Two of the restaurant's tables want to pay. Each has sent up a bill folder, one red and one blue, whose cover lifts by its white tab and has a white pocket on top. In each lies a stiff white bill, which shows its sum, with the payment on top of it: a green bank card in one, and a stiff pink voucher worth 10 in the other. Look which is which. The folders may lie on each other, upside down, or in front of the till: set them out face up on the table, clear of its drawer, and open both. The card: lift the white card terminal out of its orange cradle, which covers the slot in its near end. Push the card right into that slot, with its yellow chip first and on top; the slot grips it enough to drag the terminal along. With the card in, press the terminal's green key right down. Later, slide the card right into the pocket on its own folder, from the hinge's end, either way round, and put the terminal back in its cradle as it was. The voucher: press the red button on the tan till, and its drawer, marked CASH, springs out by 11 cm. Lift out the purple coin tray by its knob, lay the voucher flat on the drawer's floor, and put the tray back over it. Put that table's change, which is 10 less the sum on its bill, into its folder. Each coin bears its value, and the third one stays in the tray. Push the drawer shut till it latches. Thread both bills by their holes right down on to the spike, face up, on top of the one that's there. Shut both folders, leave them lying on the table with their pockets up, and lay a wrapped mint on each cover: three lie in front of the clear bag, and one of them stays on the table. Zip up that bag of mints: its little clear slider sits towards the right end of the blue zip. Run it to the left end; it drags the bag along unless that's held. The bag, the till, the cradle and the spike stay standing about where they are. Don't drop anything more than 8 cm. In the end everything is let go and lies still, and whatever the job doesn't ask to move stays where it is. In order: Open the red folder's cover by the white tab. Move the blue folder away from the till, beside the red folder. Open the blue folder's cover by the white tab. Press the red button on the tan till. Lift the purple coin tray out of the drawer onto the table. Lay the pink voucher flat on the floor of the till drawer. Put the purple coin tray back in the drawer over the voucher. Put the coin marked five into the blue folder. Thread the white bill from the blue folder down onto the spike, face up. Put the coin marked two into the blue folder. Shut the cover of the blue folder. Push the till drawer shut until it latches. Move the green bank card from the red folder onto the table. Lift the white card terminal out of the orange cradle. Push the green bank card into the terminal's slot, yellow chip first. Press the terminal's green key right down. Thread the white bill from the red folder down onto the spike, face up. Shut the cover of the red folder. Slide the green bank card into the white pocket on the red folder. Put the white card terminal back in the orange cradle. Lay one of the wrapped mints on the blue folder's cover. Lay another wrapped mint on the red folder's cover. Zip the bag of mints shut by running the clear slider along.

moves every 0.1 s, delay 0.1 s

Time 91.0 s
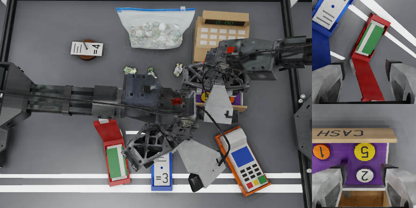C573 R535690316500600500400500507041 L496667273470594481429465439048

L513512493503522485500
L512514493503522485500
L512513493502522485500
L513513494502521485500
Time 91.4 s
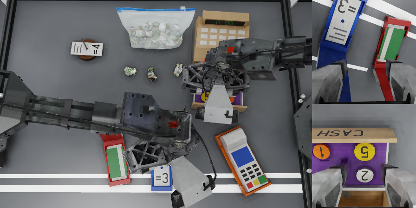C573 R535690316500600500400500507041 L499678271478597492411477462048

L513513494502521485500
L511516494502519487500
L511516494502517489500
L510513493501514491500
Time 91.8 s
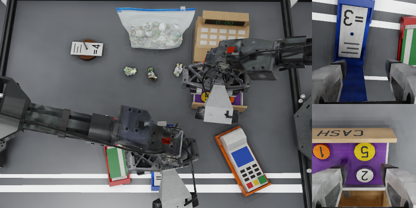C573 R535690316500600500400500507041 L501688270488599498402488484048

L508507495501509493500
L507507496500506495500
L506508498500505495500
L506509498500504496500
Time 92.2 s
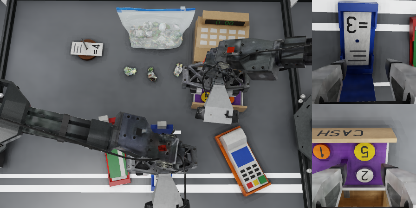C573 R535690316500600500400500507041 L502692269493600499400493494048

L506508498500503496500
L506507497500503497500
L506505498500503496500
L506504497500503496500
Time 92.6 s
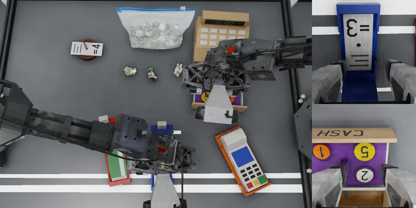C573 R535690316500600500400500507041 L502696269494600500400494497048

L506504498500503496500
L506502497500503497500
L505499497500502497500
L505497497500502497500
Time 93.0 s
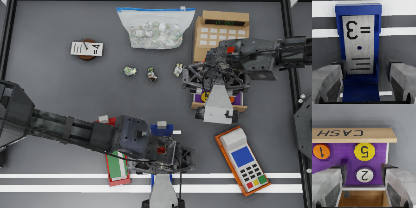C573 R535690316500600500400500507041 L502699270495600500400495499048

L506496497500502497500
L505496496
L505495497
L506495496500501497500
L506496497
L506495497
L505496497
L506495497
L505495497
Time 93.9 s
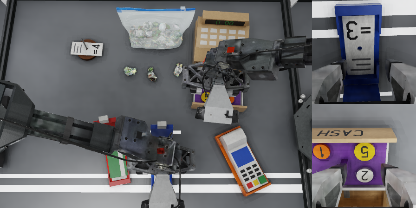C573 R535690316500600500400500507041 L502699270496600500400496499048

L505496498
L505496497
L504497497
L505496497
L504495497
L505495498
L504496498
L504496498
L504496498
L504496497
L504496497
L504495497
L503497498
L504496498
L504496499
R500511500 L507501497
R501519500499501500500 L509505496499500497500
R501519500 L510505495499499497500
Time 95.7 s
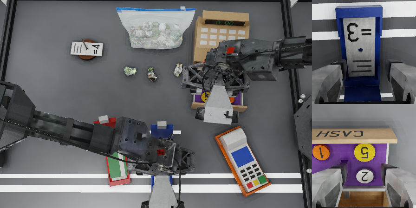C573 R535691316500600500400500507041 L503700269496600501400496500048

R501516500 L507506496
R500515500500500499500 L505507497
R501512500 L503507497
R501510501 L501507498
